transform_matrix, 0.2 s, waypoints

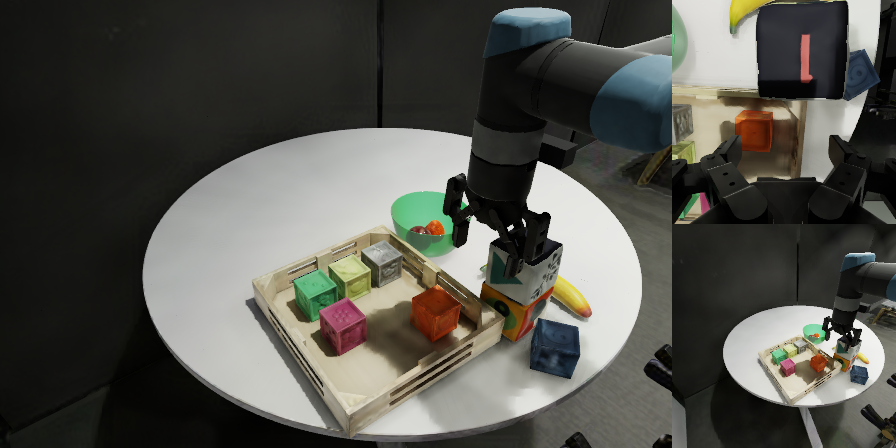R 486 100 165, 0 1 -100, -100 -1 0, 78. Camera 208 521 555, 69 -45 -57, -57 -82 -5
matrix: 0.012 -1.000 -0.004 0.486 -1.000 -0.012 0.007 0.100 -0.007 0.003 -1.000 0.165; gripper: 0.078

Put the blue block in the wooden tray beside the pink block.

matrix: 0.165 -0.986 -0.004 0.459 -0.986 -0.165 0.006 0.079 -0.007 0.003 -1.000 0.174
